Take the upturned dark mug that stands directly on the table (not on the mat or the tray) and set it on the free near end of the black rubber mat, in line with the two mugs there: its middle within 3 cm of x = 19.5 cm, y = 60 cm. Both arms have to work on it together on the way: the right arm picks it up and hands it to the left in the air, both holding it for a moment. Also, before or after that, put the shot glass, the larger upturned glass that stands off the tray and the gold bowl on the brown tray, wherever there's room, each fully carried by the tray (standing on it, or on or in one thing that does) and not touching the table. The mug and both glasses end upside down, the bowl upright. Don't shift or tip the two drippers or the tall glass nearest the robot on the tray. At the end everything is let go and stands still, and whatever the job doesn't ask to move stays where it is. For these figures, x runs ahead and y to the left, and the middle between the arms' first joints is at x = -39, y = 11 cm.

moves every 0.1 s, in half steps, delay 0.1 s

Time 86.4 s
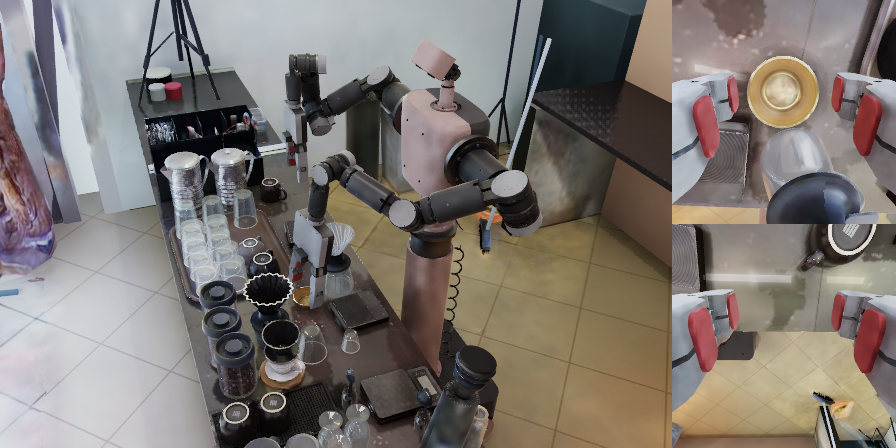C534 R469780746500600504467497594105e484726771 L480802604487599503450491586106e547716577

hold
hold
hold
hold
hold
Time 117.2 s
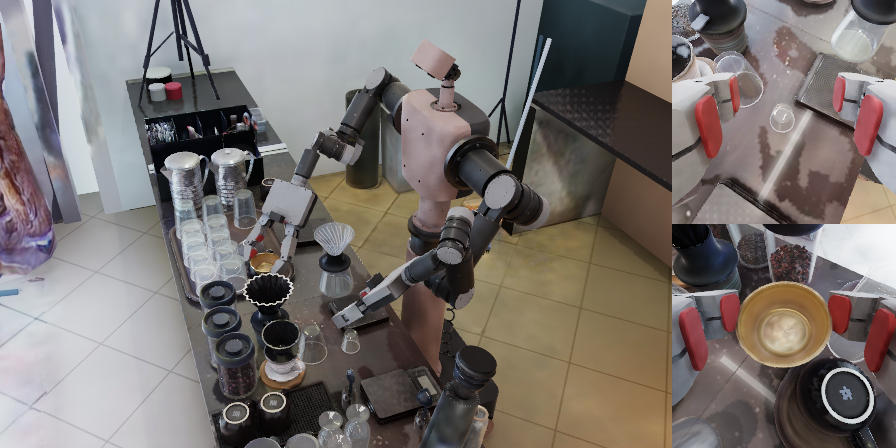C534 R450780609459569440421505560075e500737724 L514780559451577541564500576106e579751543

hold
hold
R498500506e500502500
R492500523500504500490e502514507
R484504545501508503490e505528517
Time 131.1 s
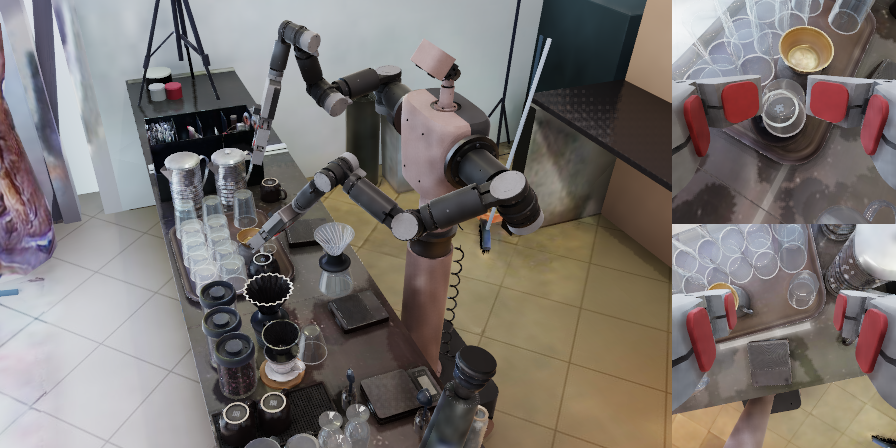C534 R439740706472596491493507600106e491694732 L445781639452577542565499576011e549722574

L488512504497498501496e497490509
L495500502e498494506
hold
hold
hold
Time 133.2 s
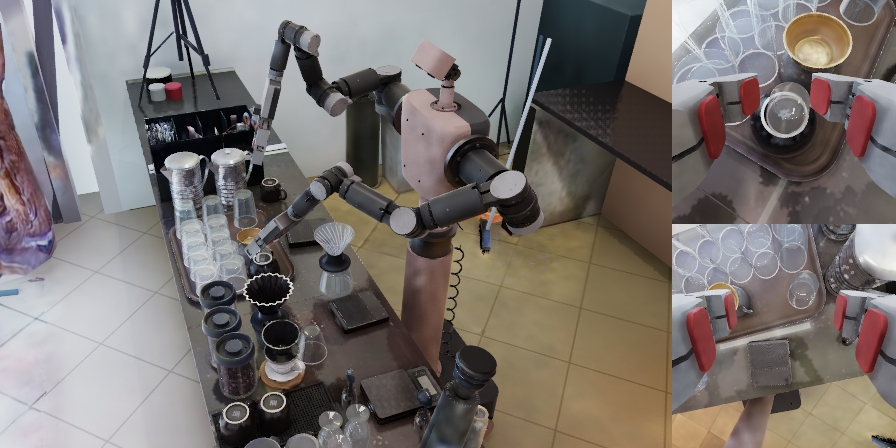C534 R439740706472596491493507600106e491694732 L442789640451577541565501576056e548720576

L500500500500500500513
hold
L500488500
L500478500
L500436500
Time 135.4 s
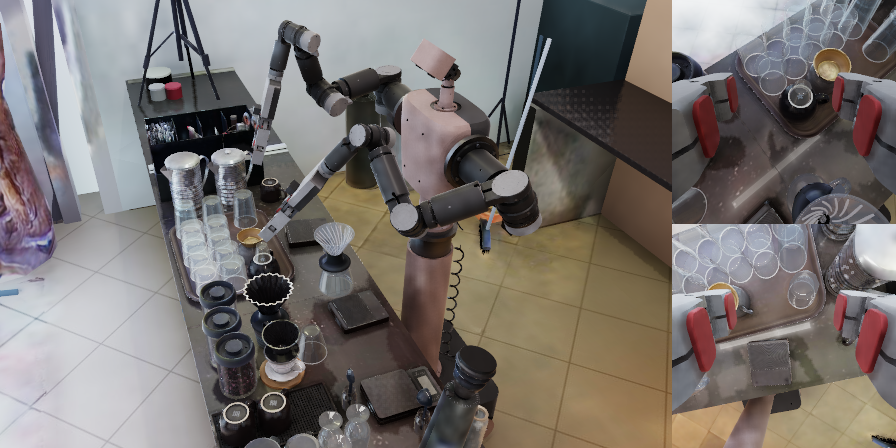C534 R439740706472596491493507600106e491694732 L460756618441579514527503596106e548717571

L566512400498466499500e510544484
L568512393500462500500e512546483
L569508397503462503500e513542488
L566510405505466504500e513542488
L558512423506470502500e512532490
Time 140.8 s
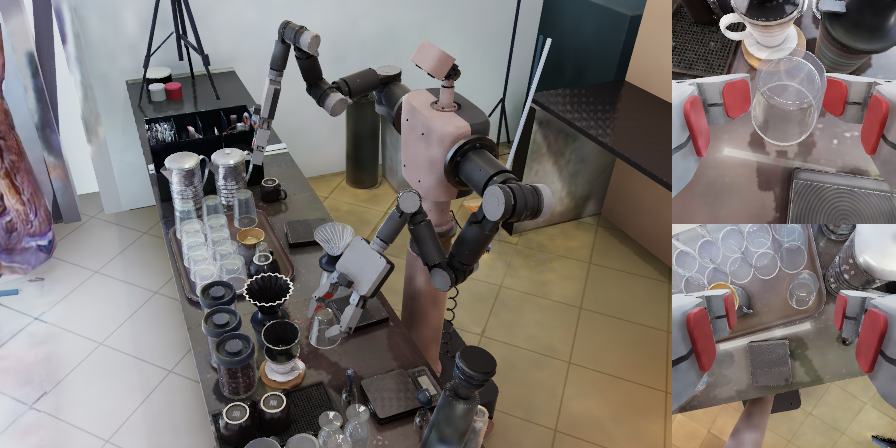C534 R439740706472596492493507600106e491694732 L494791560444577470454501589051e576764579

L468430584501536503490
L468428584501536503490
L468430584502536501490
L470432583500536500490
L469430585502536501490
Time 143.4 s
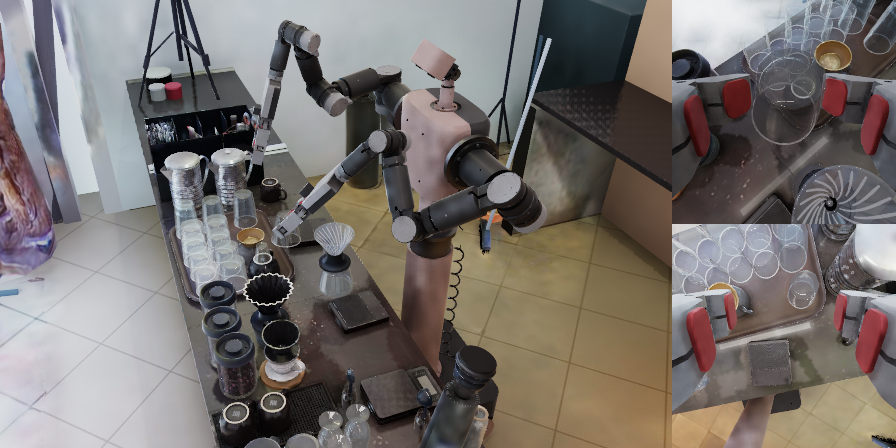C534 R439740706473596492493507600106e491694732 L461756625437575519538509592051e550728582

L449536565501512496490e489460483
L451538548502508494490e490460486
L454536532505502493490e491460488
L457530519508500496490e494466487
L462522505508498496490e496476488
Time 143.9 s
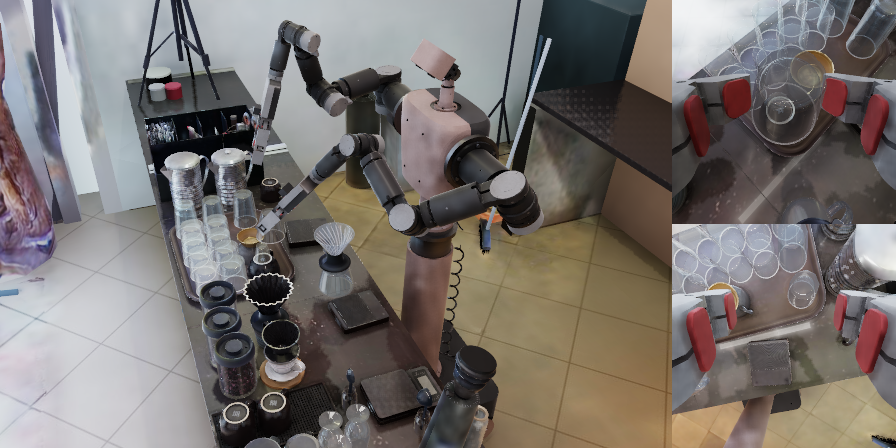C534 R439740706473596492493507600106e491694732 L449766639442577526544503590051e548719579

L470514502507496498490e498478495
L482508496e498488495
L494502498e500494500
hold
hold
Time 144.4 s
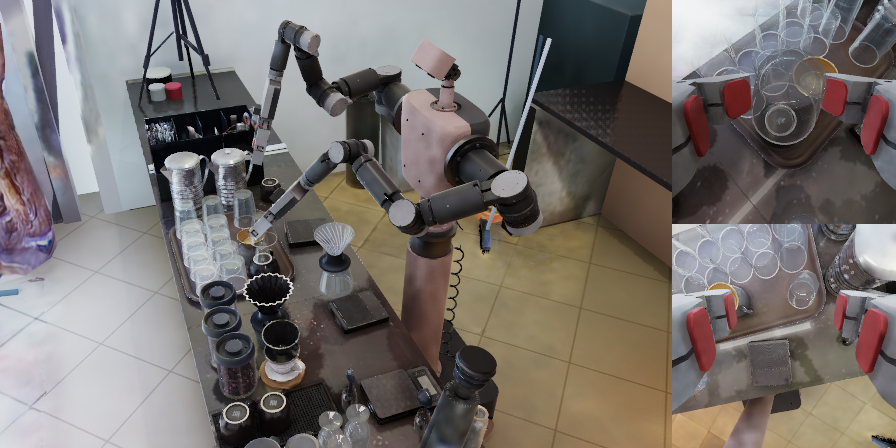C534 R439740706473596492493507600106e491694732 L445768639442577527543500590051e547716577

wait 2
L496512499
L493522495
L493526495
L495528496
L498530499e504526512
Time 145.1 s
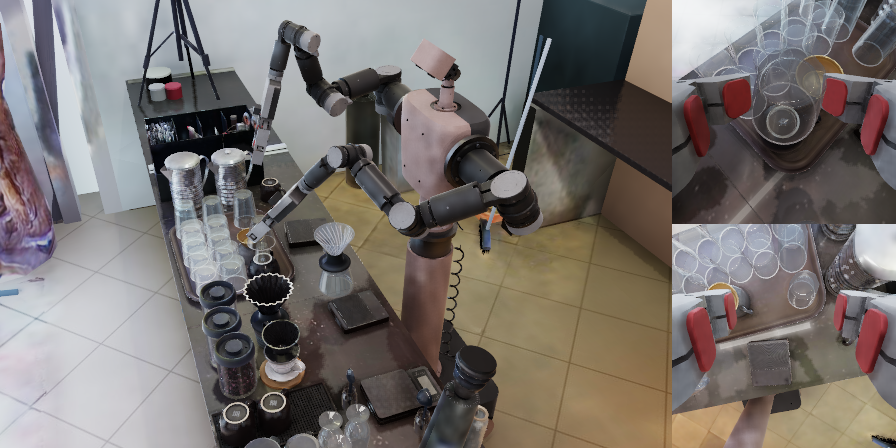C534 R439740706473596492493507600106e491694732 L443772638442576527543500590051e548719577

L500528500e505528515
L503528503
L502526501
L500526500
L500528500
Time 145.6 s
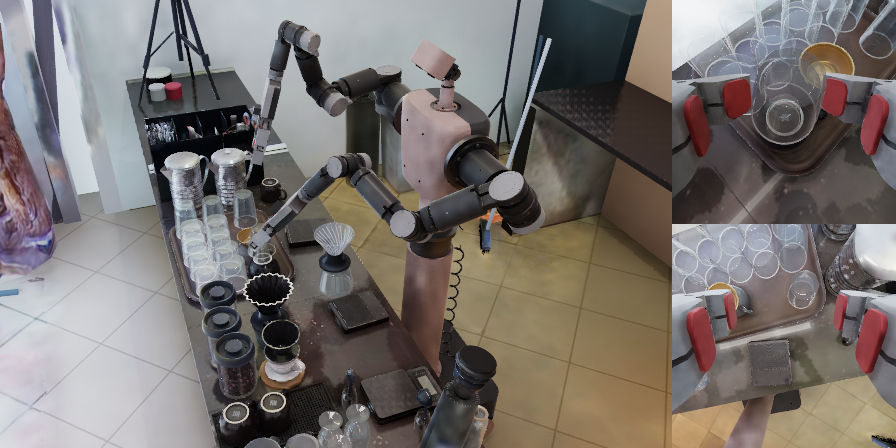C534 R439740706473596492493507600106e491694732 L443779638442576527543500590051e549725578

L500528500
L500530500
L502526501
L503518499
L501510498
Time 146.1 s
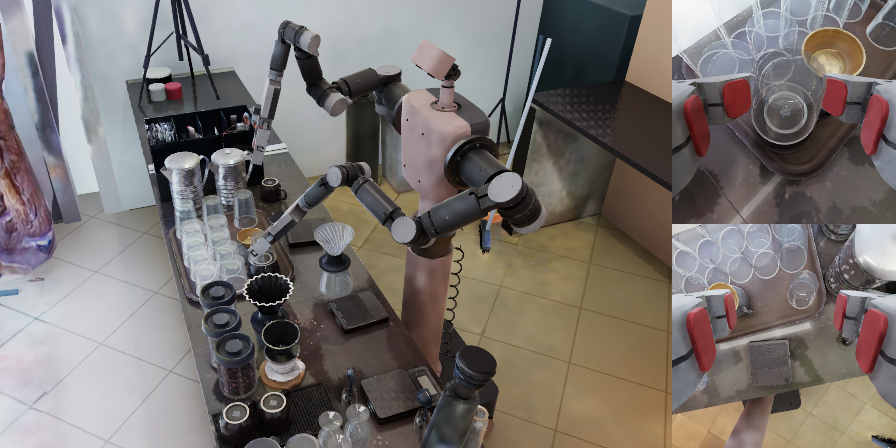C534 R439740706473596492493507600106e491694732 L443786638442577527543500590051e550729578

L500504500501498498540e502504511
L499500502501498498540e502504513
L501498503500500500540
L500498500500500500510
L500498500500500500508
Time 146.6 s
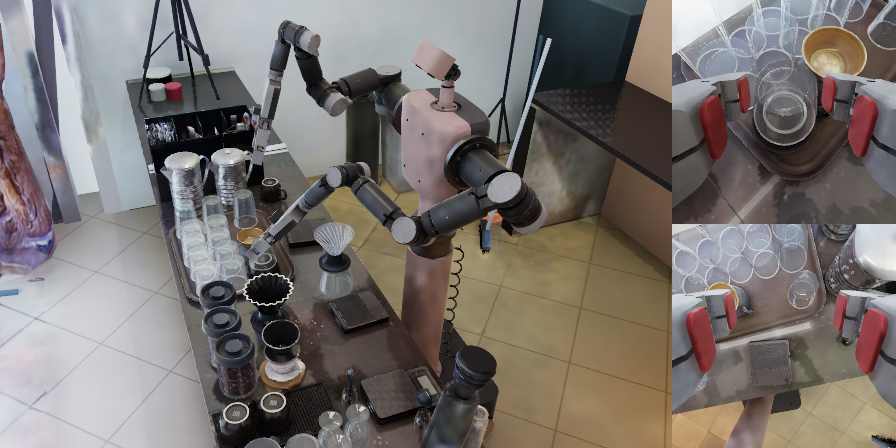C534 R439740706473596492493507600106e491694732 L443786638442577527542500591087e550730579

hold
L508492496
L513484494
L523470489
L531460486
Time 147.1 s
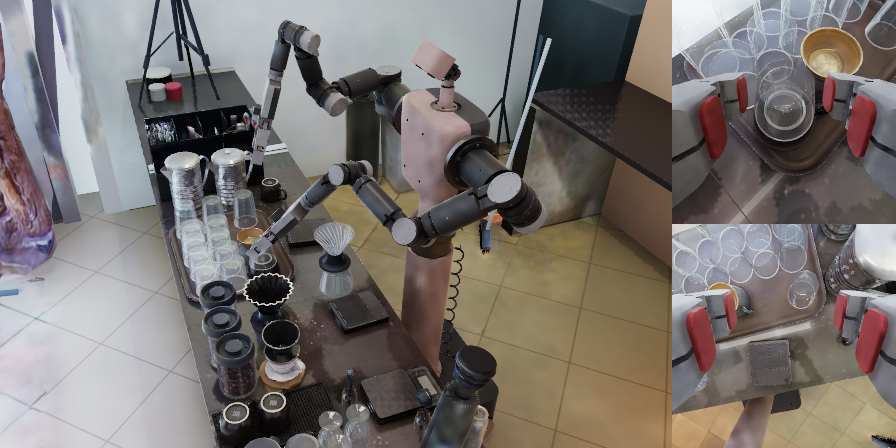C534 R439740706473596492493507600106e491694732 L446783637442577527542501591090e550727577

L534434476497516497500
L538412467494530494500
L535396462494532494521
L536396466494534494520
L518436479496518499506
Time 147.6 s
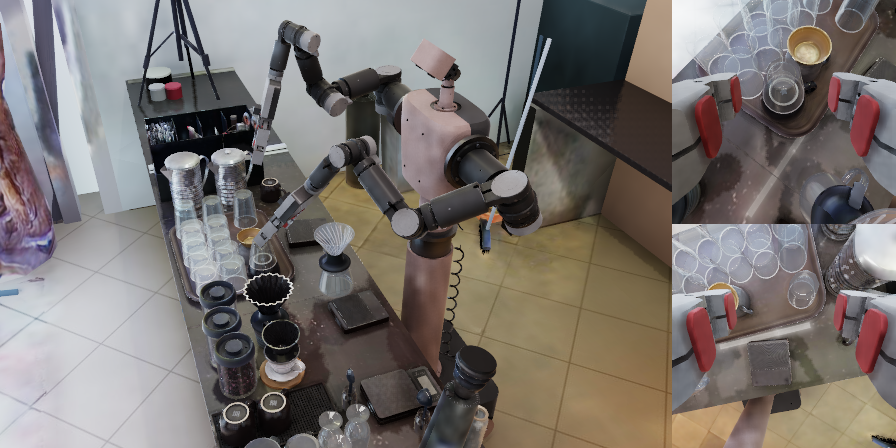C534 R439740706473596492493507600106e491694732 L457762629455582536564502577106e548716570

L502478494
hold
hold
hold
R495512507499502497500e495506509
R487544529495506492500e478534532
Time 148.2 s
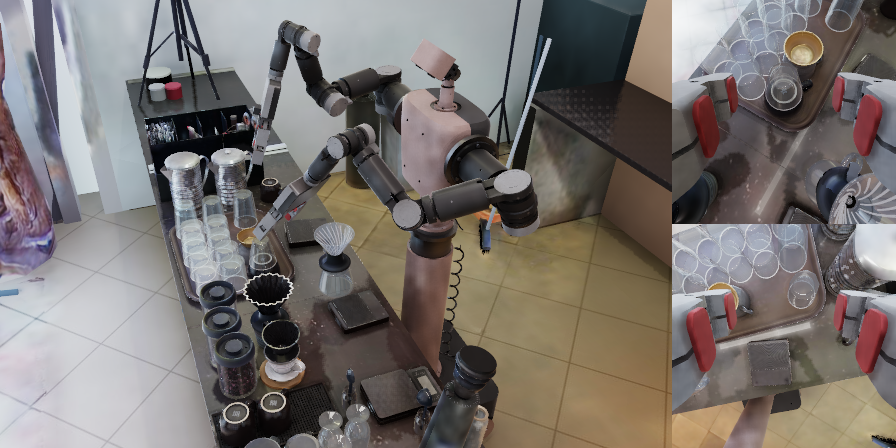C534 R439741707473596492493507600106e489698735 L457759628454581536564502576106e548710569

R481584563492512487500e462570565
R484614596495518485500e458598593
R496630622498518487500e469612614
R515632641505516487500e488612628
R536624653511512487500e508596631
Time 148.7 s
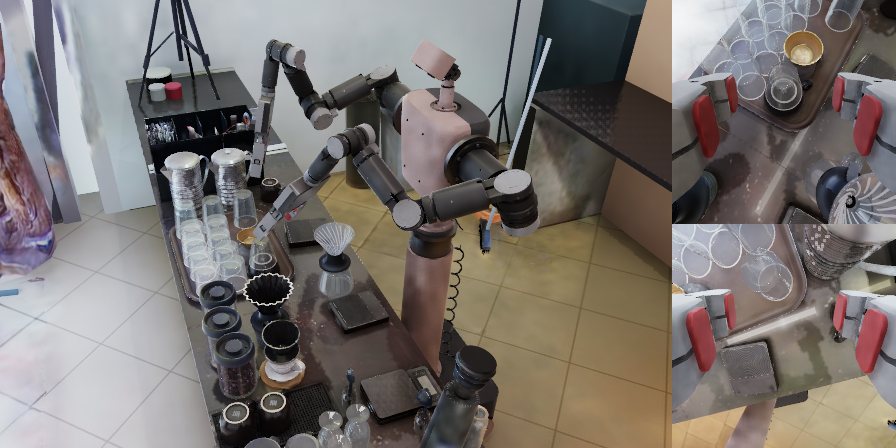C534 R437771733484598491508511599106e483717756 L457759628454581536564502576106e548710569

R549602641515508488500e522576616
R549574618516504491500e524552594
R534542572510500495500e518528555
R514514526e508510520
R504504506
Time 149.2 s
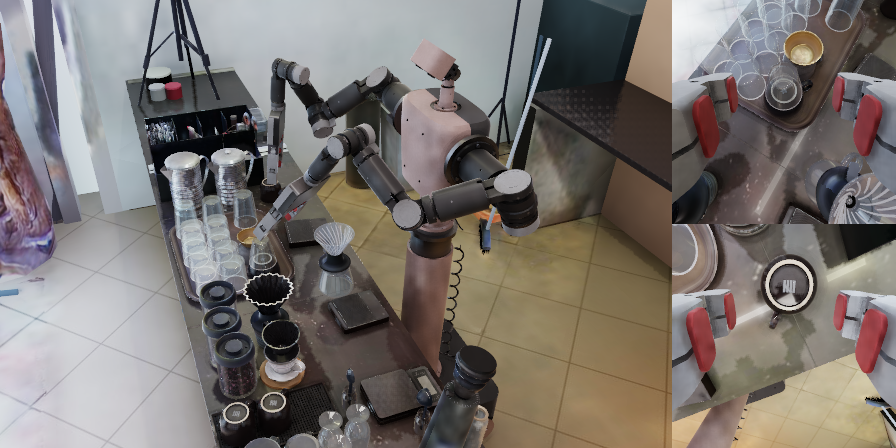C534 R447787757491600501511500599106e486731777 L457759628454581536564502576106e548710569

hold
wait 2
R493510502
R486520503
R485522505502498501500
R488522504
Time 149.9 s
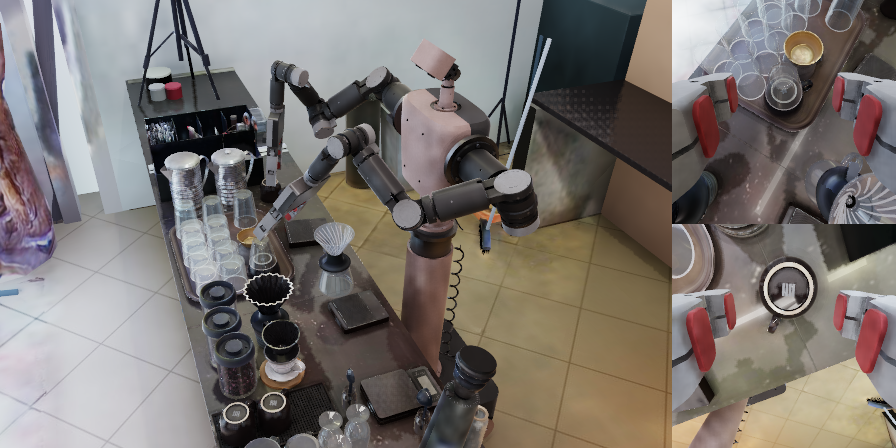C534 R445790757491600501511500599106e487732779 L457759628454581536564502576106e548710569

R488524504
R488526504
R488526504
R489524502
R489524502
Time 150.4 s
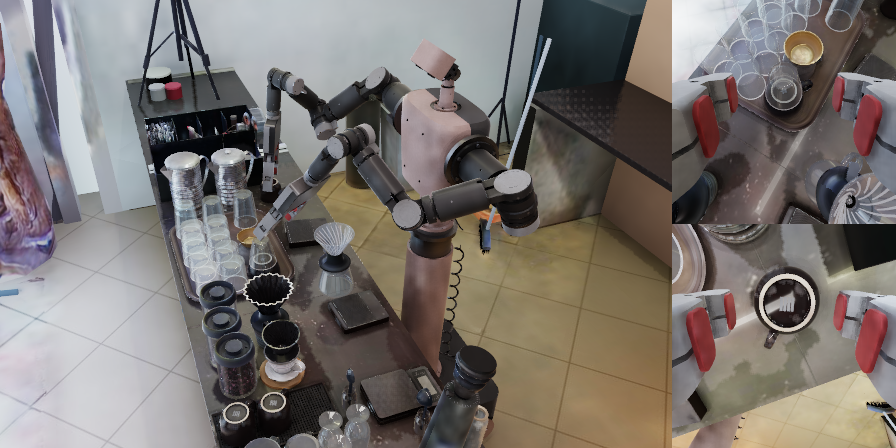C534 R441797758490600501511500599106e488734780 L457759628454581536564502576106e548710569

R490522503
R490522503
R489524502
R489524502
R489524502
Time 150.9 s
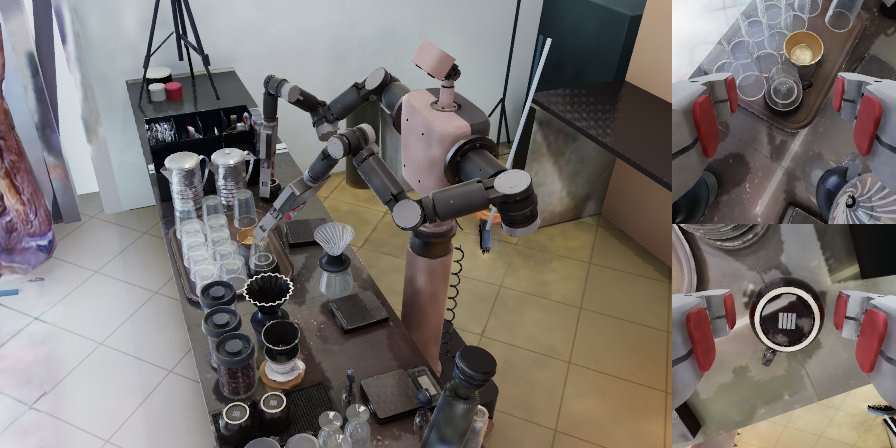C534 R438803758490600501511500599106e489736781 L457759628454581536564502576106e548710569

R489524502
R490522503
R497510503501498498476
R499502502501498498476
R498500499500500500489
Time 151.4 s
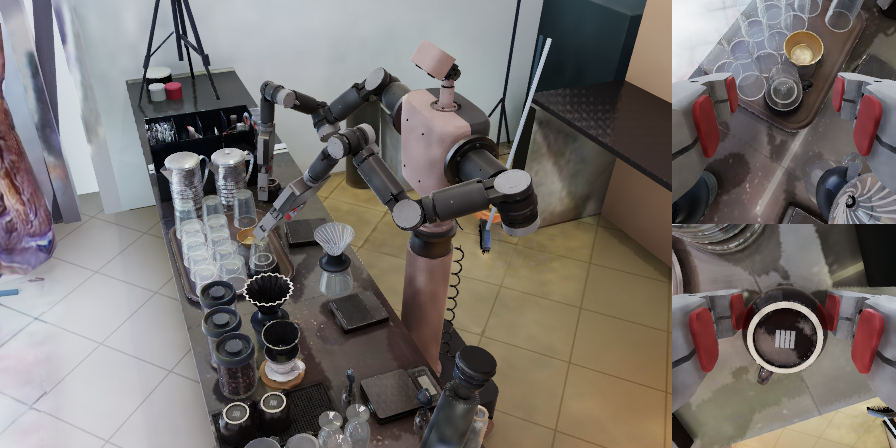C534 R436808759492600502510499599080e490737781 L457759628454581536564502576106e548710569

R500500500500500500488
R500498500500500500460
R500498500500500500460
R503490499500500500460
R504478499500500500460
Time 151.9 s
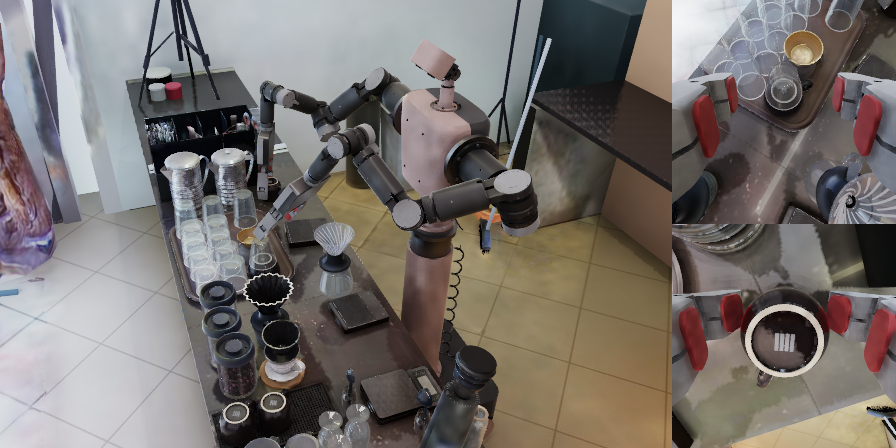C534 R436807759492600502510499599071e489735780 L457759628454581536564502576106e548710569

R511438498
R520402497
R536406471499516502490
R555426448499532502490
R564434436497534501490
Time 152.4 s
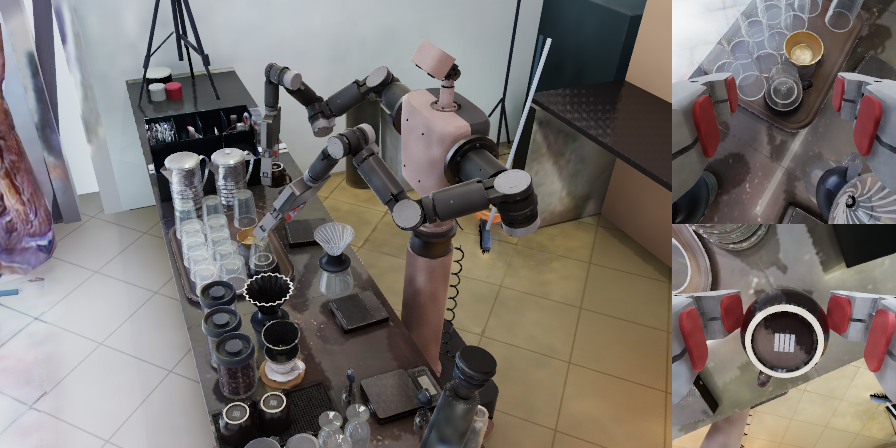C534 R446787754492600504524498597071e485729775 L457759628454581536564502576106e548710569

R564434436497532501490
R533462463499516502490e493482466
R504492484e497490509
hold
hold
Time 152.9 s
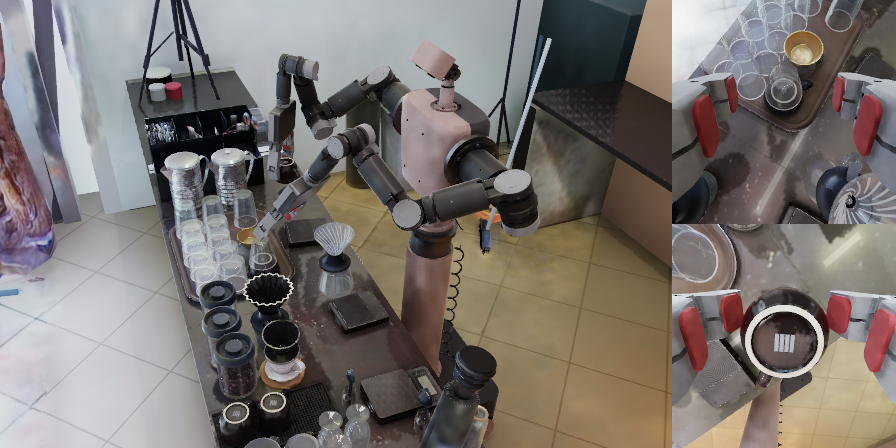C534 R453779746492600504537500593071e484727764 L457759628454581536564502576106e548710569

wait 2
R502498494e499498497
R503500480498504499490e499496491
R506500460497506497490e498492482
R510500442497508497490e498488471
R515500424497512497490e496486463
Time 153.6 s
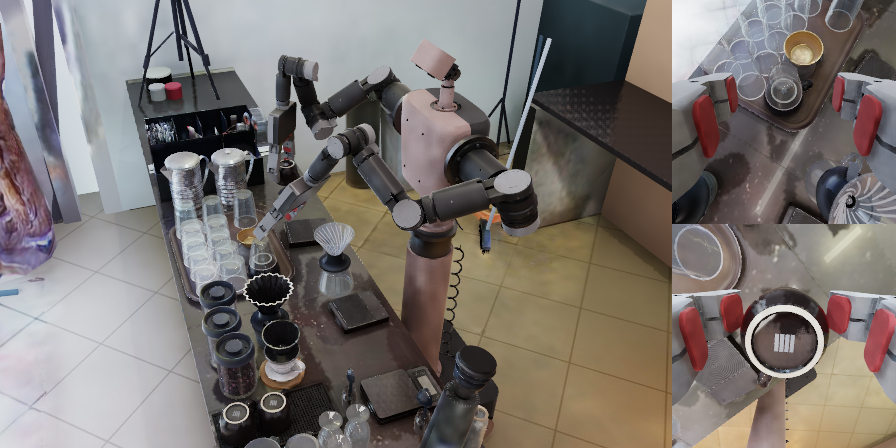C534 R455779739493600503542500591071e483725760 L457759628454581536564502576106e548710569

R520500414498514495490e499482457
R528498406498516495490e499476451
R535496404498518495490e502474448
R540496400499520496490e505472444
R547496400501522496490e508468441
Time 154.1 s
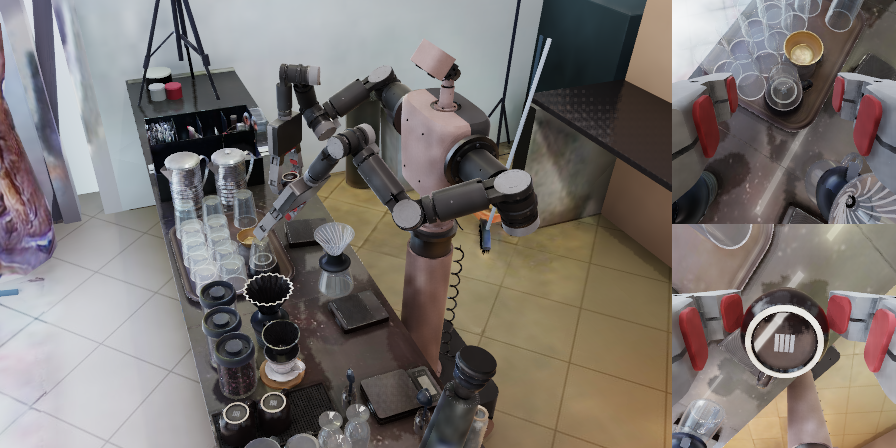C534 R463779713499600501558500582071e484719748 L457759628454581536564502576106e548710569

R551496406503524497490e511466440
R553496413503526499490e515466442
R555496418504526501490e518466443
R554498426506526502490e522464446
R549498435505526504490e523464449
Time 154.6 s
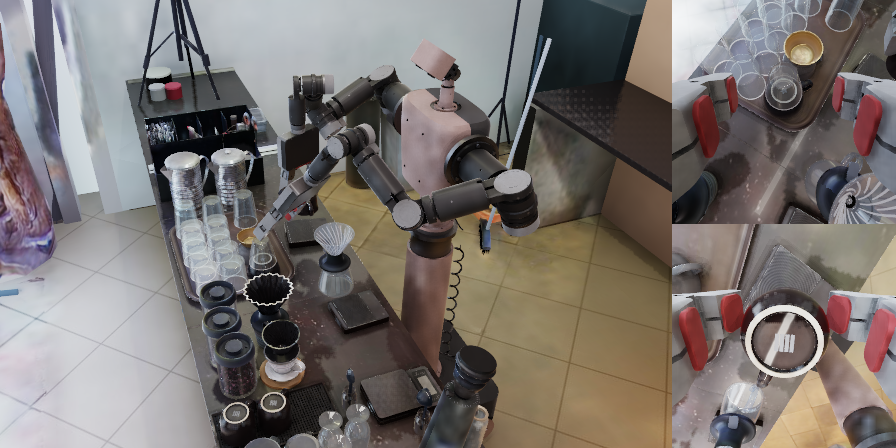C534 R477778690500600504577497564071e487711733 L457759628454581536564502576106e548710569

R546498444505526504490e524468456
R540500455505524504490e522472461
R533500463502520505490e520478469
R525500471502516505490e517482476
R518500479501512504490e513486481
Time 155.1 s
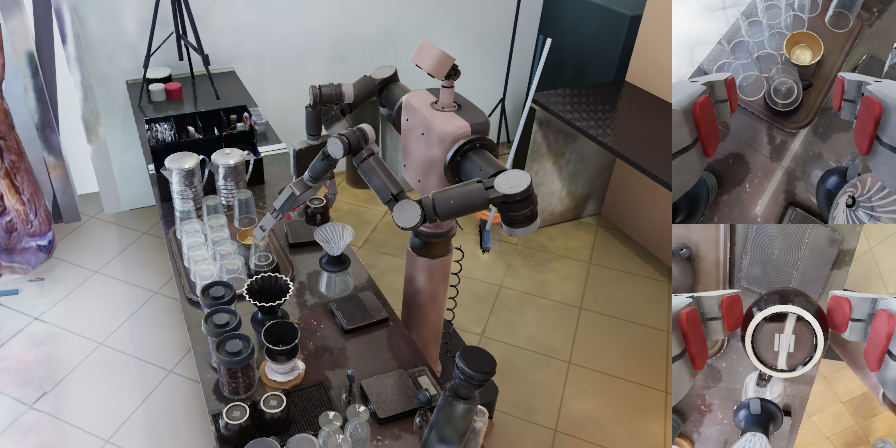C534 R487778678497600508589499545071e493704723 L457759628454581536564502576106e548710569

R510498489501508503490e508492490
R503500497e504496495
hold
hold
hold
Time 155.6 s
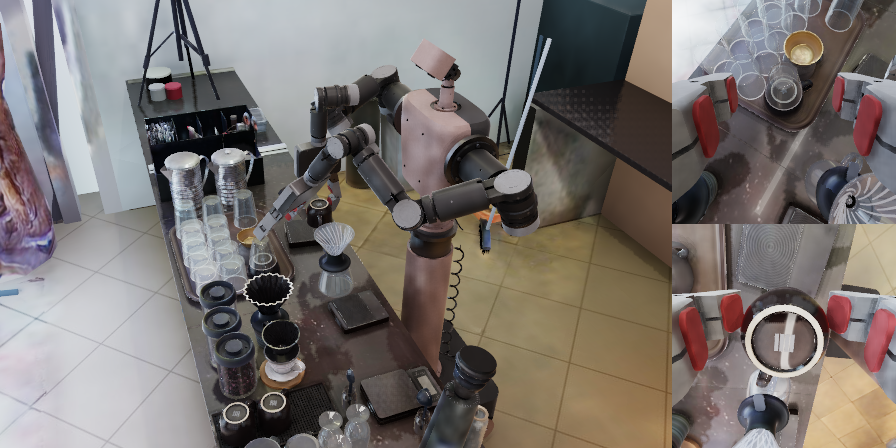C534 R488778676497600508591499542071e494702721 L457759628454581536564502576106e548710570

hold
L541504551499516496500e498498510
L644512650493550489500e496498535
L727522695488574487500e494500553
L692520635488560491500e496504541
L585510552494526498500e500502519
L514502507
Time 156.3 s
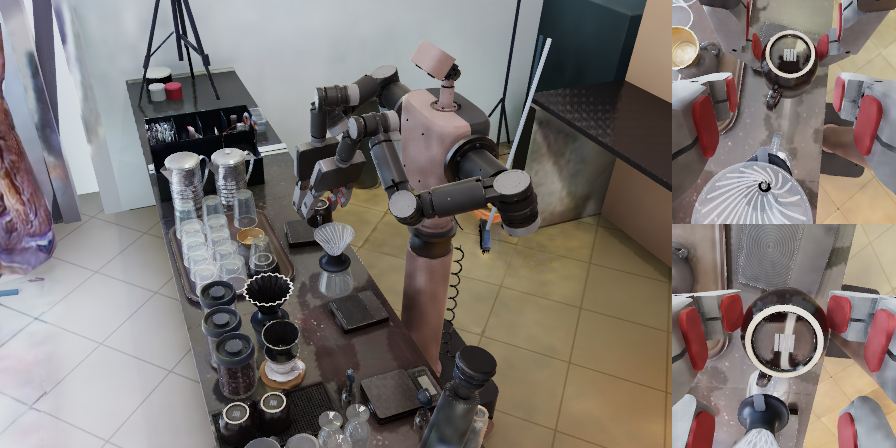C534 R488778676497600509591499542071e494702721 L496763660479587544591501541106e547709577

hold
hold
hold
L496510505
L492520510
L493518508
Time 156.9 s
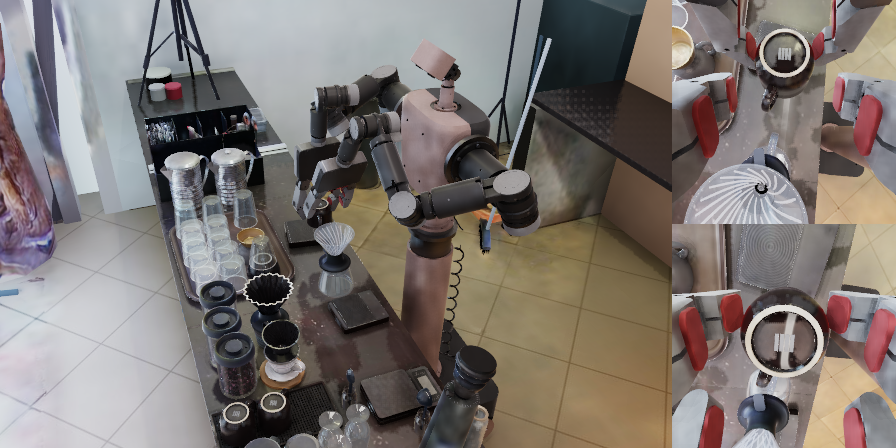C534 R488778676497600509591499542071e494702721 L495765660479587544591500542106e547711578

L495518507
L497520509
L497518509e502516518
L497516508e502514518
L498514510
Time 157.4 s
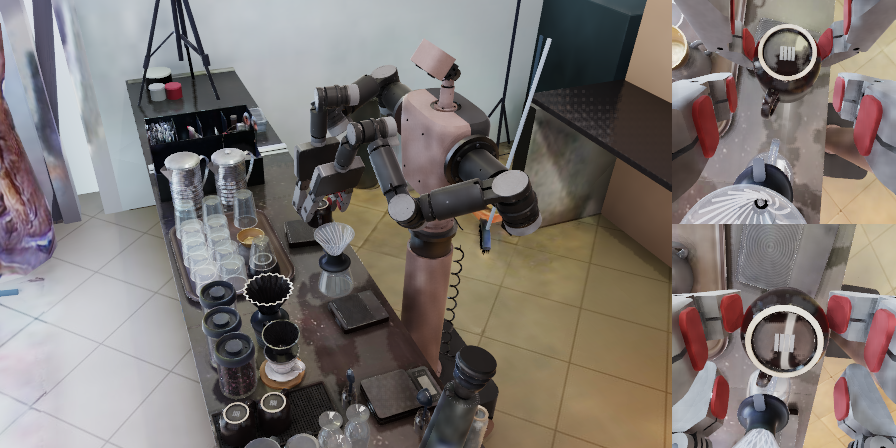C534 R488778676497600509591499542071e494702721 L494770663479587544591500542106e547714580

L497514508
L499510504
L499508504
L498508506
L498510506
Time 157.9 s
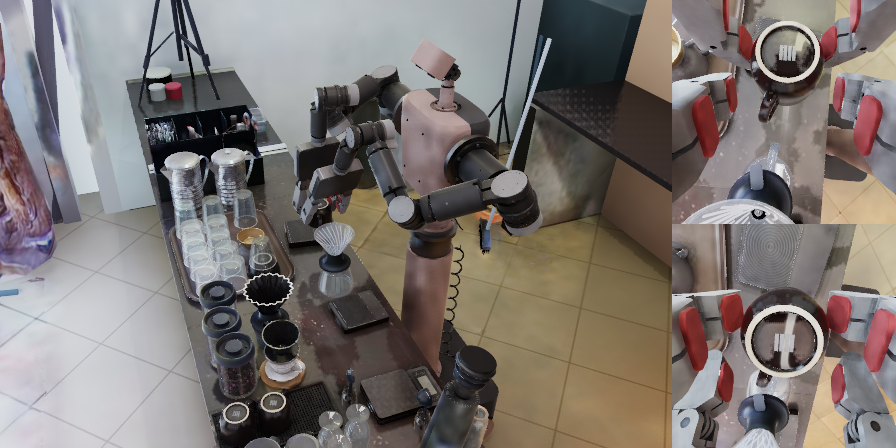C534 R488778676497600509591499542071e494702721 L493772664479587544591500542106e547716581

L499510504
L499508504
L499506504
L499506502
L499506502
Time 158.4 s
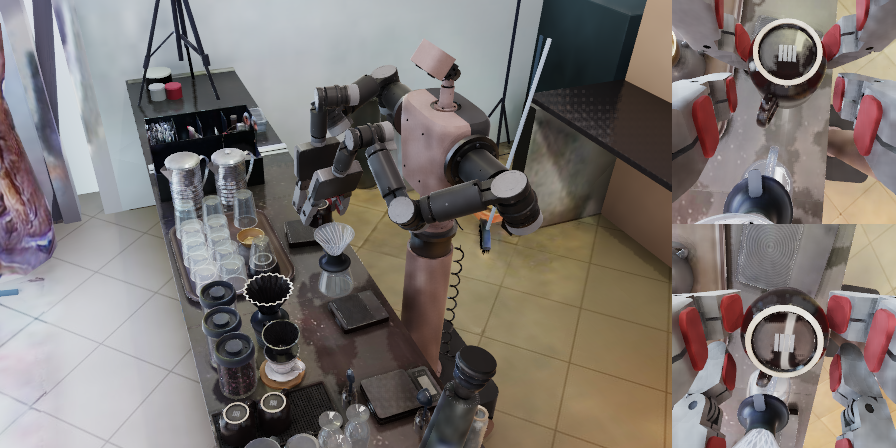C534 R488778676497600509591499542071e494702721 L493774665479587544591500542106e547717582

L499504504
L499504504
L499504502
L499504502
L499504502
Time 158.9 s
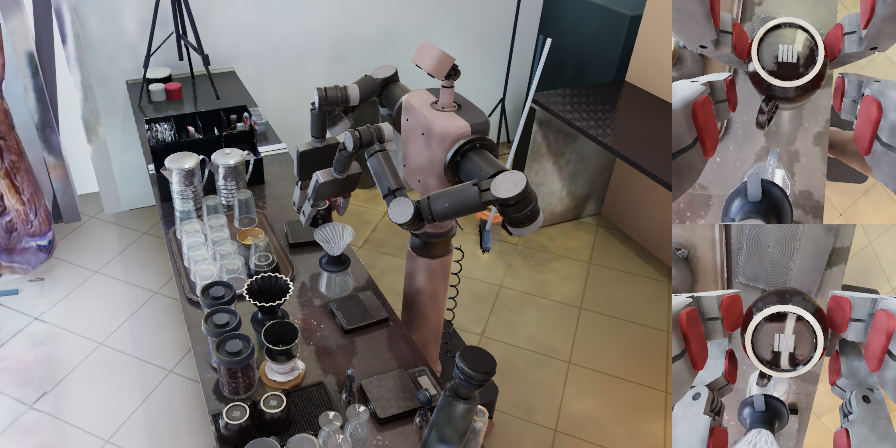C534 R488778676497600509591499542071e494702721 L492776666479587544591500542106e547717582

L499506502
L499504502
L499504502
L499504504
hold
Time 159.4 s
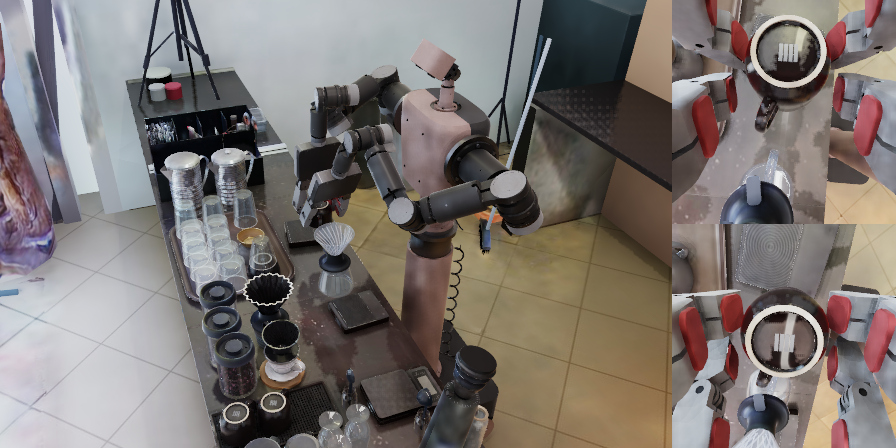C534 R488778676497600509591499542071e494702721 L492777666479587544591500542106e547718582

L500502500500500500476
L500500500500500500476
L500500500500500500484
L500500500500500500489
L500500500500500500460
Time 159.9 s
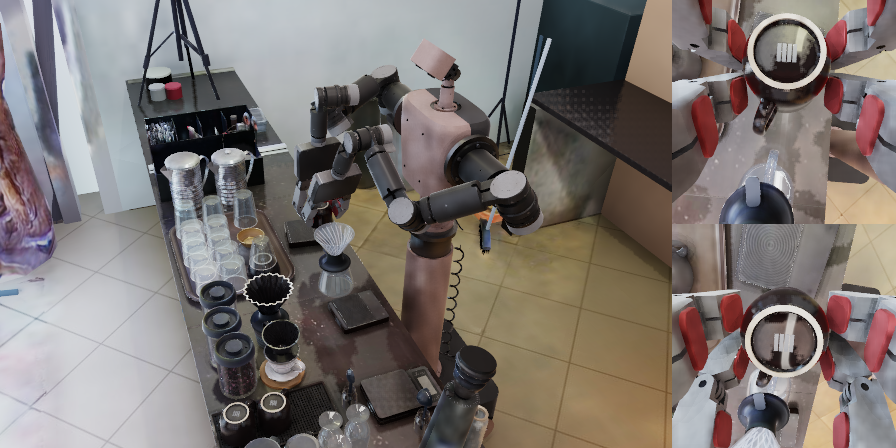C534 R489778675497600508590500543072e494702721 L493778666480588544591500542067e547718582

L500500500500500500460
L500500500500500500460
L500500500500500500460
hold
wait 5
R500500500500500500540
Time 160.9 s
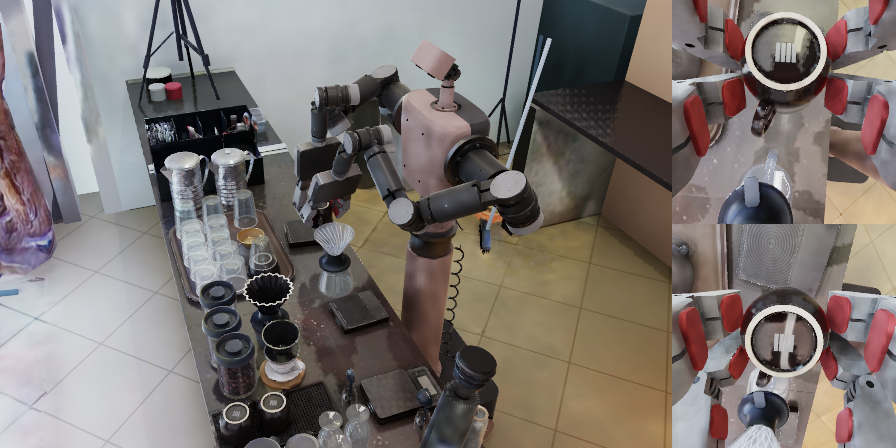C534 R489778675496600508590500543071e495702721 L493778666480588544591500542068e548718582

R500498500500500500540
R500498500500500500540
R501500498498500499508
R500500500500500500506e501514496
Re505512493
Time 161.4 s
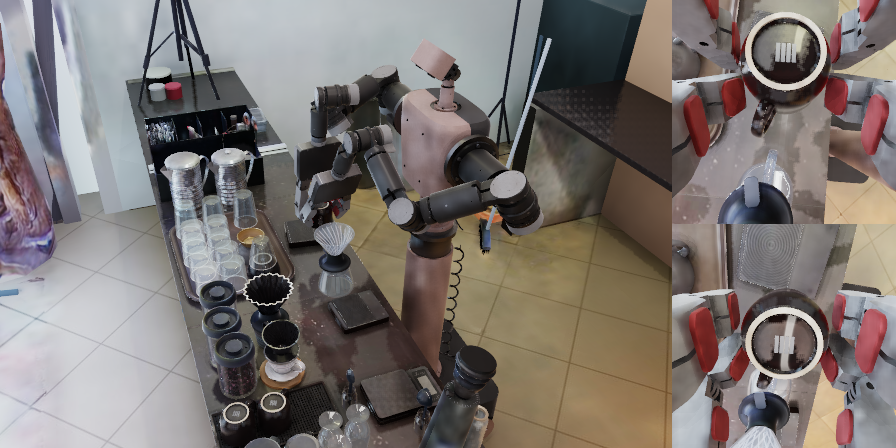C534 R488778676496600508591500542106e494701721 L493778666480588544591500542068e548718582

R501490503
R495480509
R487444525
R481410542
R498400546
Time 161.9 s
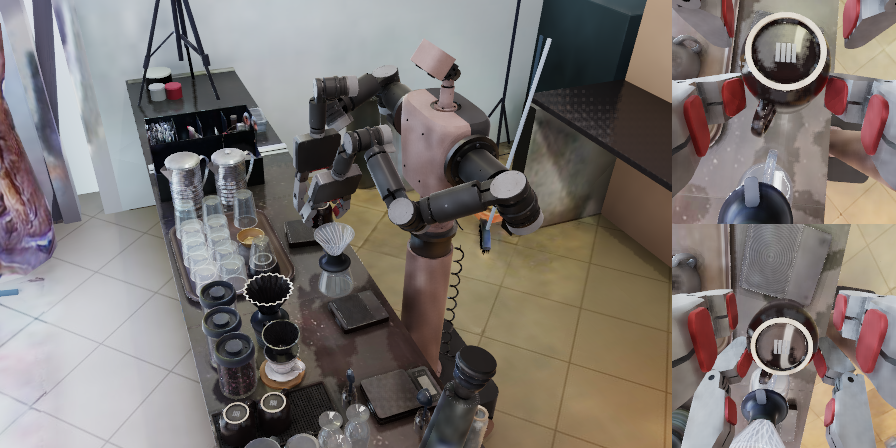C534 R486767681497600508591499542106e495696723 L493778666480588544591500542068e548718582

R522406544
R527406544497498501500
R527406544e508430531
R513446522e506452524
R498488506
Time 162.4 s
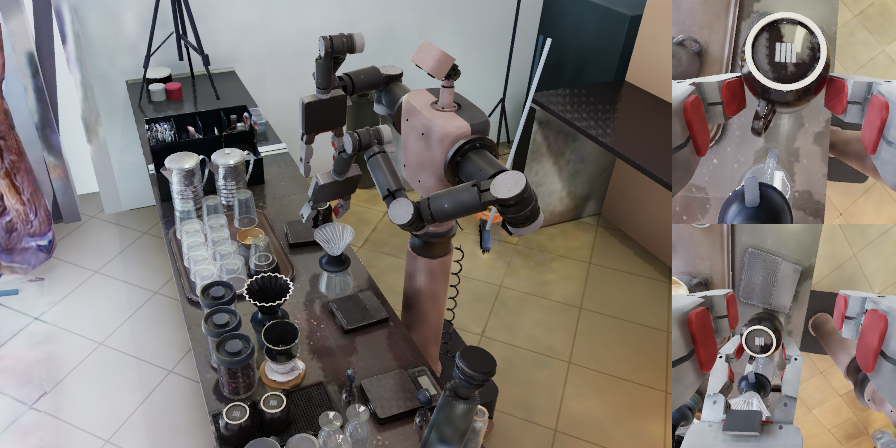C534 R493744692496600507590500543106e495682728 L493778666480588544591500542068e548718582

hold
hold
hold
hold
hold
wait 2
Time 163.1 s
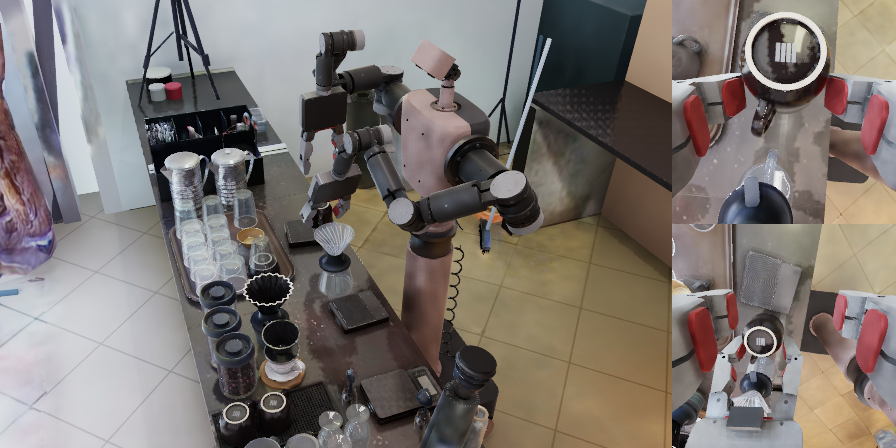C534 R492744692496600508590500543106e496681729 L493778666480588544591500542068e547718582

hold
L493490491500496500490
L485482482500490500490
L469462463501480503490
L453446447503470503490
L447442440502468505490
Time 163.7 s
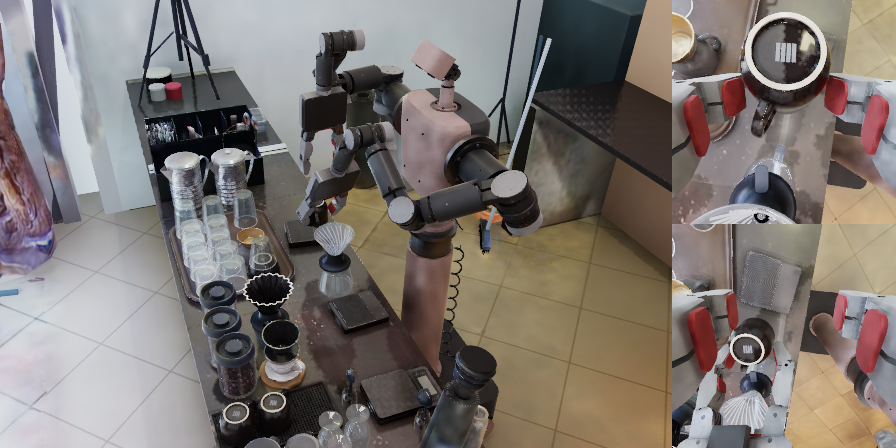C534 R492744692496600508590500543106e496681728 L486770659473587541584500555068e547715580

L449440441502468505490
L449440441502468505490
L450440439501468504490
L470464466501482503490
L494492494
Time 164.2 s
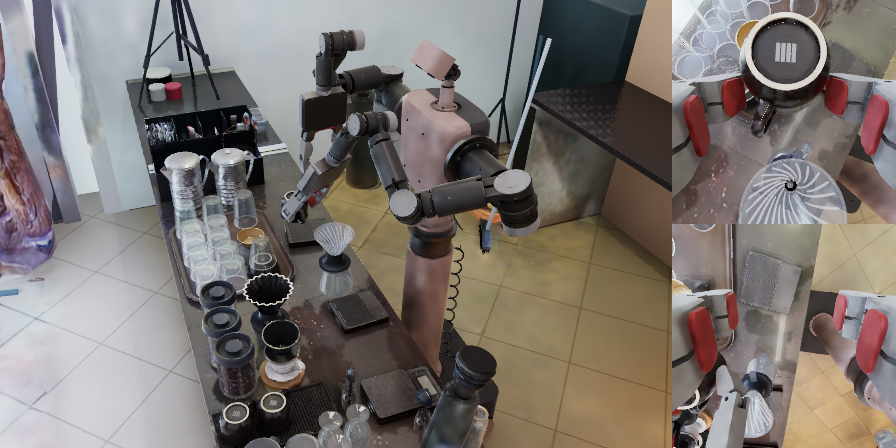C534 R492744692496600508590500543106e496681728 L474756644459585533566503575068e547708577

hold
hold
hold
L497496480501496498490e502500490
L490484422503488497490e503504461
L484470350505478498490e510512425
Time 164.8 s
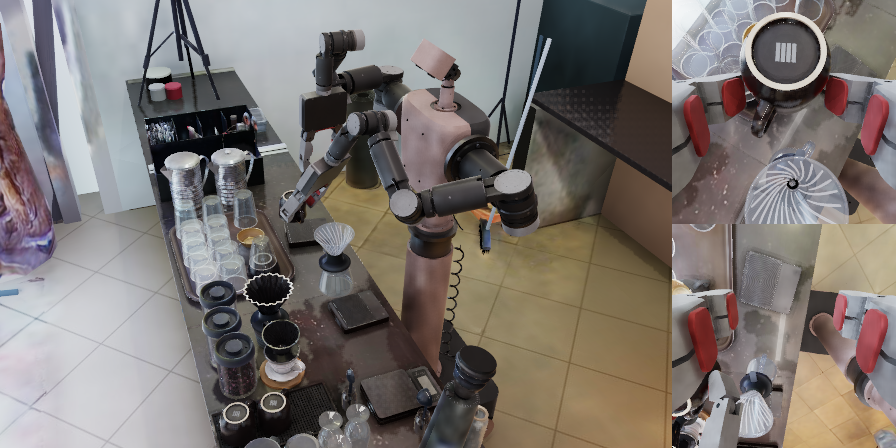C534 R492744692496600508590500543106e496681728 L473755638459585533563500578068e548708571

L487456293506468500490e520516399
L500448258507462505490e533516386
L517444251505460508490e543514388
L534448265503460510490e548508402
L538456318500468511490e541504428
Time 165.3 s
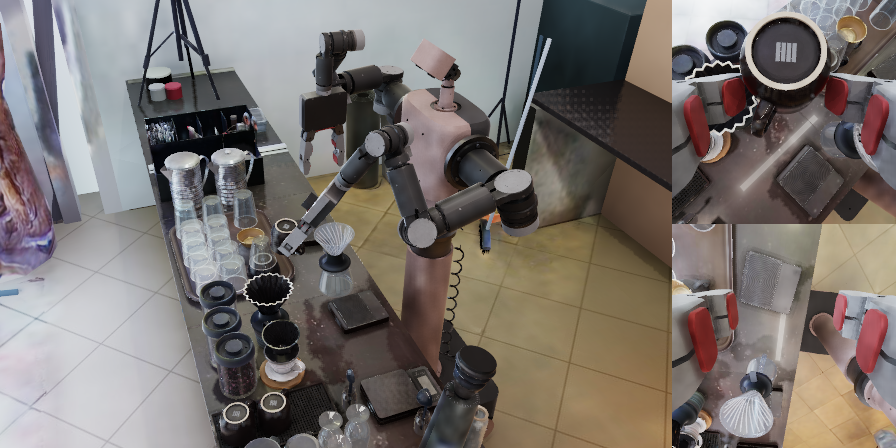C534 R492744692496600508590500543106e496681728 L476742576446582520534499594068e554711548

L529472383500480506490e529502455
L512488455499492502490e511498483
L503498492
hold
hold
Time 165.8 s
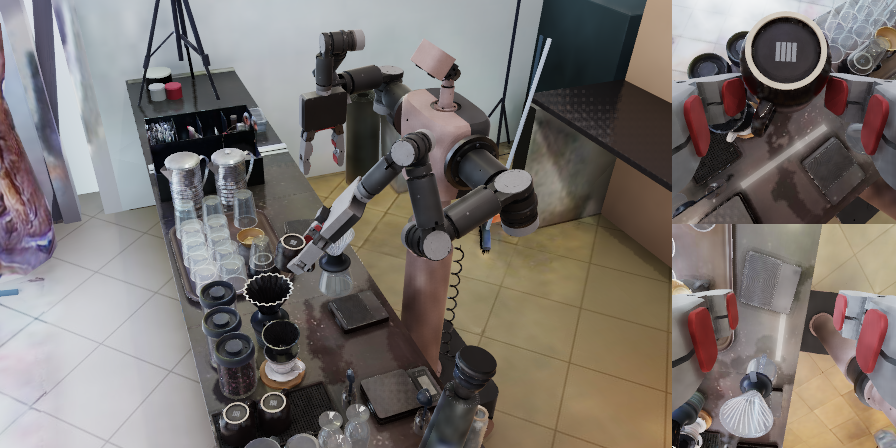C534 R492744692496600508590500543106e496681728 L480738562442580515526500597068e561712538

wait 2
L499518468501494498490e509508488
L501562386503482492490e533532463
L519612294503468486490e560552439
L552636251500460483490e578556432
L584632262496464482490e578546443
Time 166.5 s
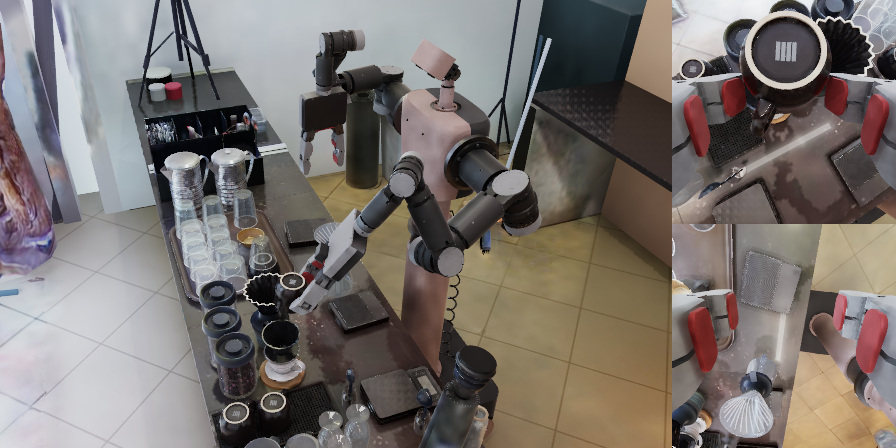C534 R492744692496600508590500543106e496681728 L484758525447585505506498600068e568719531

L574588337495476485490e556526463
L532536439498490493490e522508487
L508506490
hold
hold
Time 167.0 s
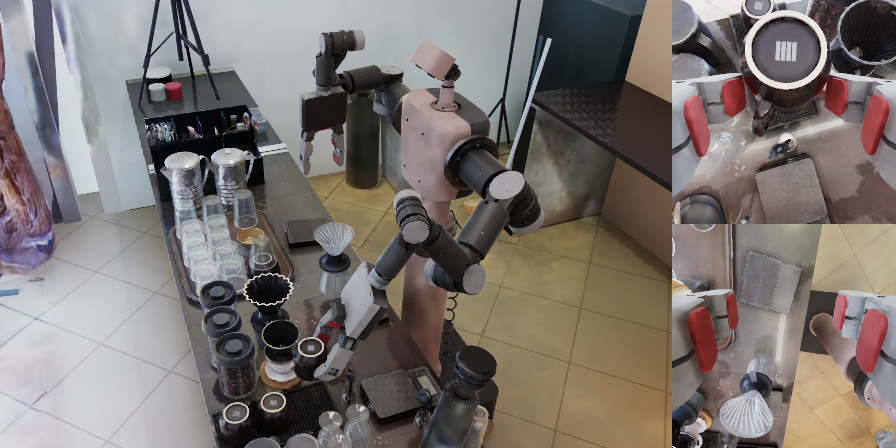C534 R492744692496600508590500543106e496681728 L494770504453588497494500600068e578725524

hold
L499512504500504500490
L498524506500506500490
L500528506500506500490
L501522504
L499522502
L500526500
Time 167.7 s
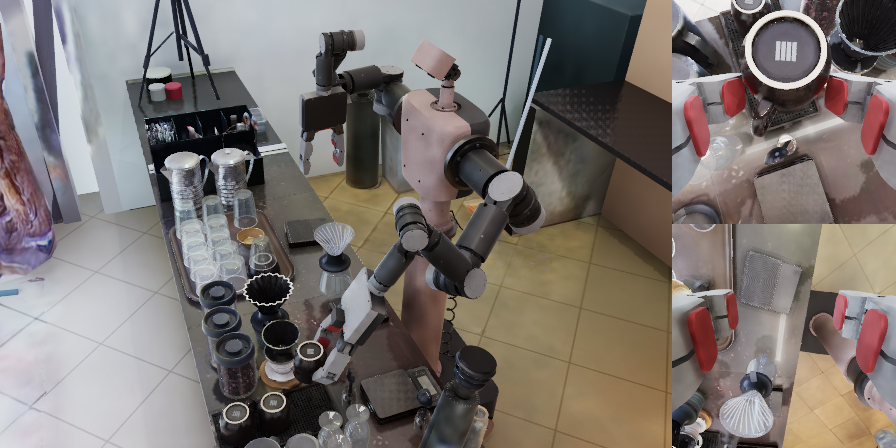C534 R492744692496600508590500543106e496681728 L493775505452588499498500600068e579728524

L500530500499502497490
L500530500
L500528500501500496490
L500530500
L500526500499500497490
